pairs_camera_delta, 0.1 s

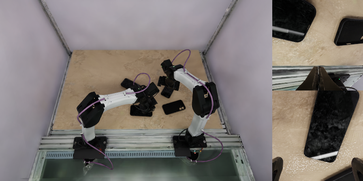R 217 -26 1038, 5 32 94, 96 25 -14, 87. L 104 119 932, 44 48 76, 81 -58 -10, 0. Camera 970, 1 -49 -87

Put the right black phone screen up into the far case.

R: position x=+14 y=-14 z=-5 rotation rx=+1.4 ry=+5.2 rz=+5.2 grip=+1 | L: position x=+0 y=+0 z=+0 rotation rx=+0.2 ry=+0.0 rz=+0.1
